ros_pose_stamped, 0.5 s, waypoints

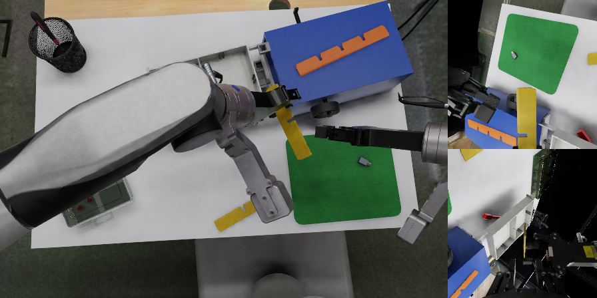R 326 -27 217, 26 83 -49, -20 54 82, 28. L 377 46 195, 20 -53 -82, -29 77 -57, 25. Camera 204 146 816, 17 -1 -98, -6 -100 0
right_pose: {position: {x: 0.3256, y: -0.0271, z: 0.2172}, orientation: {x: -0.025, y: 0.862, z: 0.479, w: 0.164}}
right_gripper: {position: 0.0282}
left_pose: {position: {x: 0.3768, y: 0.0460, z: 0.1947}, orientation: {x: -0.169, y: 0.939, z: -0.294, w: 0.052}}
left_gripper: {position: 0.0246}

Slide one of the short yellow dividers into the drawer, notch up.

right_pose: {position: {x: 0.3318, y: -0.0074, z: 0.2022}, orientation: {x: -0.025, y: 0.862, z: 0.479, w: 0.164}}
right_gripper: {position: 0.0284}
left_pose: {position: {x: 0.3758, y: 0.0452, z: 0.1953}, orientation: {x: -0.168, y: 0.939, z: -0.295, w: 0.052}}
left_gripper: {position: 0.0000}
